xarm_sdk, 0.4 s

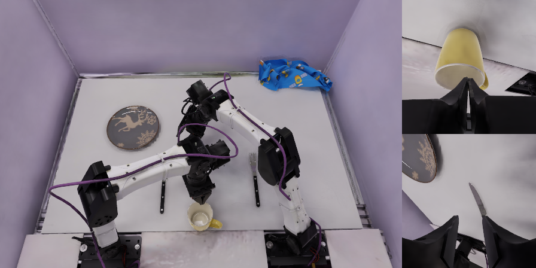R 361 65 115, 16 45 -88, -36 -80 -48, 34. L 119 7 127, -2 2 -100, 36 -93 -2, 0. Camera -160 3 980, 52 0 -85, -1 -100 -1
right.set_servo_cartesian([360.6, 65.4, 114.7, -151.5, 1.9, -23.3])
right.set_gripper_position(319)
left.set_servo_cartesian([118.6, 6.7, 127.1, -178.8, 0.6, 21.3])
left.set_gripper_position(0)

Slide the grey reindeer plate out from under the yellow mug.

right.set_servo_cartesian([360.3, 66.6, 116.6, -151.3, 1.4, -22.7])
right.set_gripper_position(313)
left.set_servo_cartesian([111.6, -14.7, 130.9, -179.9, 0.6, 31.6])
left.set_gripper_position(460)
